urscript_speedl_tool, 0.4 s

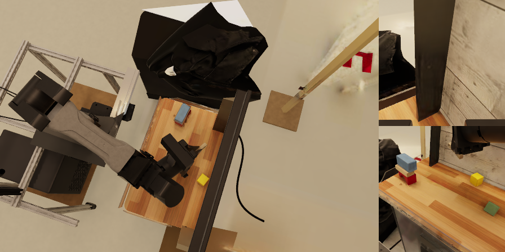R 21 848 126, 74 35 58, 64 -8 -76, 7. Camera 962, 0 97 23, 100 0 0

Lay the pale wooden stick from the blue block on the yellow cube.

speedl(in_tool([-0.067, 0.099, -0.011, -0.28, 0.04, 0.16]), a=5)
rq_move(255)
